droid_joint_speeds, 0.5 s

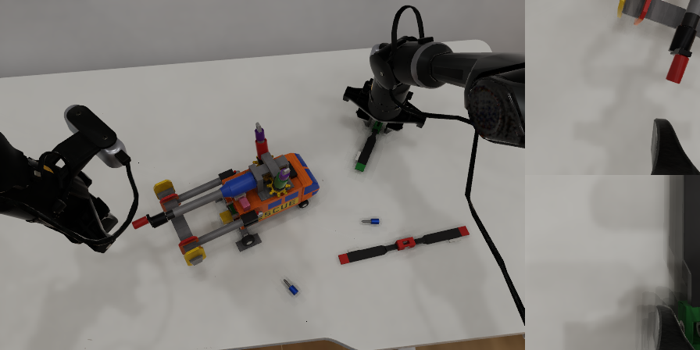R joints 10 157 -114 -17 38 54, 526 -255 15, 22 -13 -97, -53 -85 -1, 29. L joints -15 97 -42 -23 21 55, 299 199 188, 22 -22 -95, -76 -65 -3, 25. Camera 19 24 718, 51 -6 -86, -11 -99 0

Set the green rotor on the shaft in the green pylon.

[0.00, 0.00, -0.01, 0.00, 0.00, 0.01, 0.97, 0.00, 0.00, 0.00, 0.00, 0.00, 0.00, 0.75]
